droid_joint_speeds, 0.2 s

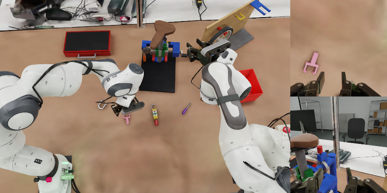R joints -26 -57 63 -146 136 163 -89, 465 -232 438, 90 37 -24, 38 -92 1, 49. L joints -18 18 -41 -122 12 111 89, 251 144 134, -23 31 -92, -39 84 38, 36. Camera -164 24 1267, 41 -2 -91, -6 -100 -1

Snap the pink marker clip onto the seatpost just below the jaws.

[0.00, 0.00, 0.00, 0.00, 0.00, 0.00, 0.00, 0.45, -0.29, -0.18, -0.04, -0.35, 0.51, 0.29, -0.44, 0.59]
